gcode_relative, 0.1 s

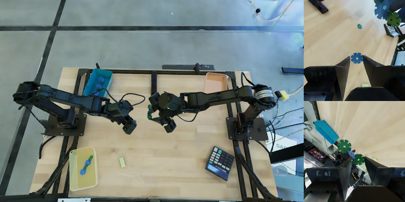R 1 24 185, 1 71 -70, -71 -49 -51, 32. L -13 121 123, -1 -58 -82, -72 -56 40, 31. Camera -305 16 1027, 42 1 -91, 2 -100 0

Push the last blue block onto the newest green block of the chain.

T1 G91 G1 X0.0 Y0.0 Z0.0 A0.0 B0.0 C0.0 S25.5
T2 G91 G1 X-8.2 Y-16.2 Z12.8 A-3.3 B0.3 C0.3 S26.3
